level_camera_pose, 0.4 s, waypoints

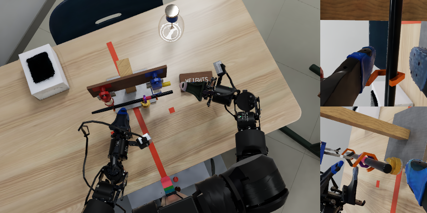R 79 964 303, -93 19 31, 29 91 30, 70. L -111 997 223, 9 17 98, 5 98 -17, 29. Camera 1105, 0 97 23, 100 0 0
R520741326407519531529591530070 L472749306509517598505598483029

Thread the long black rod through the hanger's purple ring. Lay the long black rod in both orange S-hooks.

R520741326407519532529591530070 L471749300508517598505598483030
